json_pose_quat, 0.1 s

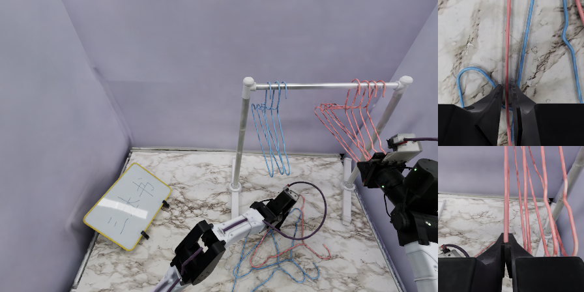R 389 -353 387, 98 3 -18, 4 -100 5, 4. L 378 -161 26, 47 -41 -78, -65 -76 1, 14. Camera -47 62 896, 69 1 -72, 3 -100 1
{"right": {"position": [0.389, -0.353, 0.387], "rotation": [0.004, 0.768, 0.030, 0.640], "gripper": 0.004}, "left": {"position": [0.378, -0.161, 0.026], "rotation": [0.117, 0.886, -0.324, 0.311], "gripper": 0.014}}

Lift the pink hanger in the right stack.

{"right": {"position": [0.391, -0.351, 0.386], "rotation": [-0.006, 0.751, 0.030, 0.660], "gripper": 0.000}, "left": {"rotation": [0.116, 0.886, -0.324, 0.311]}}
